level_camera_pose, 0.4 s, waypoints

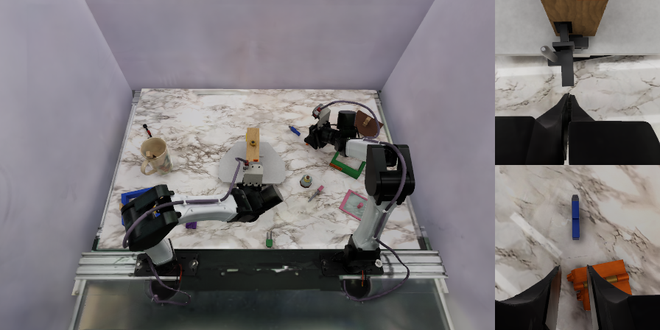R 256 906 649, -58 50 64, 74 -1 68, 29. L 15 891 391, 2 63 78, 100 0 -2, 0. Camera 951, 1 87 50, 100 -1 0
R564726412442550564574499568029 L504723348502563578600500498000

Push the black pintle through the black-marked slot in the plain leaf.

L504722350502563578600500498000
